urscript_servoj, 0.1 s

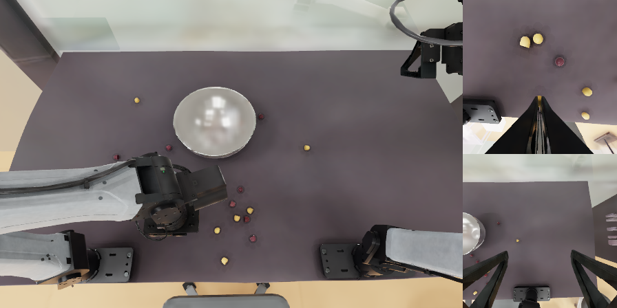R joints -14 78 99 -84 -6 -12, 279 -357 311, 47 0 -88, 0 -100 0, 98. L joints -69 85 49 -58 0 -71, 76 111 48, -3 6 -100, 3 -100 -6, 6. Camera -33 -2 617, 45 -2 -89, -2 -100 1
servoj([-0.2361, 1.3593, 1.7308, -1.4649, -0.1107, -0.2026]) # right
rq_move(0) # right
servoj([-1.2030, 1.4847, 0.8559, -1.0126, 0.0044, -1.2318]) # left
rq_move(239) # left

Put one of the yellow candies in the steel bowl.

servoj([-1.1182, 1.4856, 1.0963, -1.1784, -0.0456, -1.1391]) # left
